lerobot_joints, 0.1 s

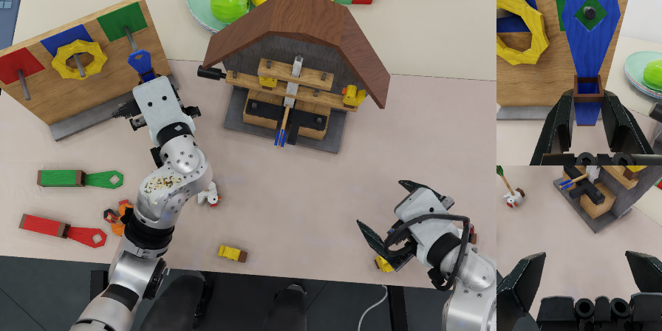R joints 3 -64 -36 -21 33 43 62, 262 -237 142, 59 54 -60, 72 -69 8, 82. L joints -54 1 -7 1 -31 50 69, 421 119 151, 83 46 -30, 48 -88 -1, 25. Camera 141 -49 820, 24 2 -97, 7 -100 0
{"right_j1.pos": 2.6, "right_j2.pos": -64.4, "right_j3.pos": -35.6, "right_j4.pos": -20.7, "right_j5.pos": 33.3, "right_j6.pos": 43.4, "right_j7.pos": 62.2, "right_grip.pos": 100, "left_j1.pos": -54.4, "left_j2.pos": 1.2, "left_j3.pos": -6.8, "left_j4.pos": 0.7, "left_j5.pos": -31.0, "left_j6.pos": 50.1, "left_j7.pos": 68.9, "left_grip.pos": 30}

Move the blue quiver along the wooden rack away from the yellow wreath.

{"right_j1.pos": 2.6, "right_j2.pos": -64.4, "right_j3.pos": -35.6, "right_j4.pos": -20.7, "right_j5.pos": 33.3, "right_j6.pos": 43.4, "right_j7.pos": 62.2, "right_grip.pos": 100, "left_j1.pos": -55.2, "left_j2.pos": 1.2, "left_j3.pos": -6.5, "left_j4.pos": 2.1, "left_j5.pos": -30.8, "left_j6.pos": 49.7, "left_j7.pos": 68.8, "left_grip.pos": 0}
